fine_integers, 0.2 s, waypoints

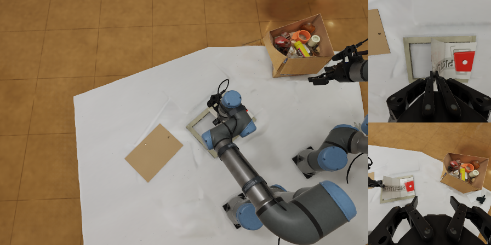R 371 -313 424, 47 -1 -88, 0 -100 1, 88. L 463 86 161, -1 0 -100, 17 -99 0, 9. Camera 294 414 1265, 23 -13 -96, -53 -85 -1
37141,-31324,42370,30379,89,7672,8759,46340,8623,16137,31270,2632,-94,884

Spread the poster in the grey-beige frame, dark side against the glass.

37142,-31324,42372,30378,89,7672,8760,45821,12013,13406,31262,2640,-24,0
